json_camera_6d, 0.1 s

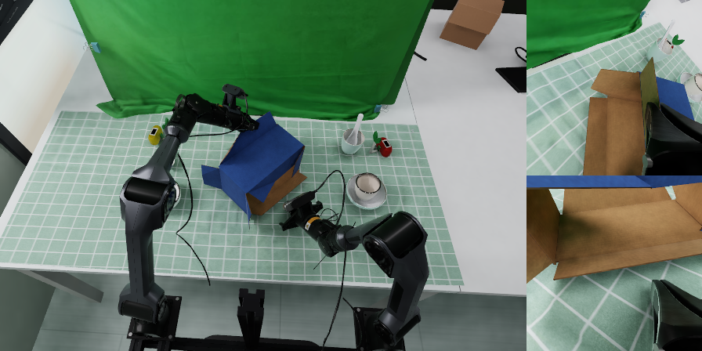R 82 95 1019, -45 -33 83, 85 -44 28, 0. L -27 -152 965, 70 8 71, 64 37 -67, 3. Camera 938, 3 -52 -85
{"right": {"position": [0.082, 0.095, 1.019], "rotation": [-0.273, -0.836, -0.476, 0.852, -0.439, 0.283], "gripper": 0.000}, "left": {"position": [-0.027, -0.152, 0.965], "rotation": [0.316, -0.926, -0.208, 0.639, 0.370, -0.674], "gripper": 0.003}}

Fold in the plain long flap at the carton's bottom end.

{"right": {"position": [0.076, 0.078, 1.028], "rotation": [-0.271, -0.838, -0.473, 0.848, -0.441, 0.295], "gripper": 0.000}, "left": {"position": [-0.027, -0.152, 0.965], "rotation": [0.315, -0.926, -0.208, 0.639, 0.369, -0.675], "gripper": 0.000}}
